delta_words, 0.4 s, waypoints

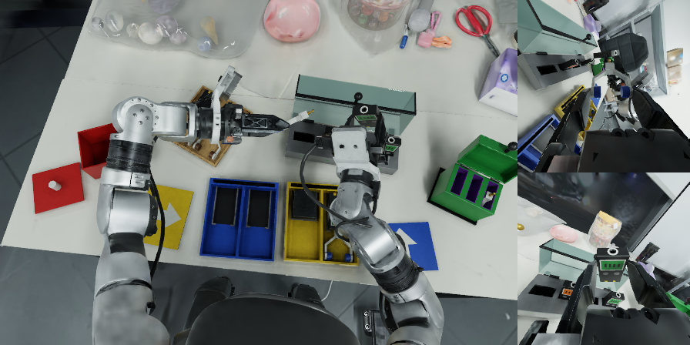R 183 512 286, 26 6 96, 87 -45 -21, 40. L 31 498 262, 97 22 6, 23 -90 -37, 54. Camera 692, 0 94 35, 100 0 0

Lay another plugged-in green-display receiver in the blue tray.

R left 12 up 20 near 4 tipaway 6 ccw 2 tipright 18 close 11 L up 1 tipaway 0 close 10
